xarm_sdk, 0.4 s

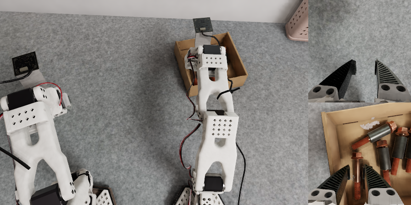R 329 -131 41, 39 0 -92, 8 -100 4, 20. L 174 179 116, 29 12 -95, 39 -92 0, 27. Camera -2 -6 557, 40 -2 -92, 1 -100 2
right.set_servo_cartesian([329.1, -131.1, 41.4, 177.8, -23.2, 5.4])
right.set_gripper_position(150)
left.set_servo_cartesian([173.7, 178.7, 116.1, 179.8, -18.0, 23.3])
left.set_gripper_position(209)

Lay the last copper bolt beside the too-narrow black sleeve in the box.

right.set_servo_cartesian([313.3, -122.5, 77.8, 177.6, -24.4, 5.7])
right.set_gripper_position(155)
left.set_servo_cartesian([173.5, 178.6, 116.0, 179.8, -17.9, 23.3])
left.set_gripper_position(217)
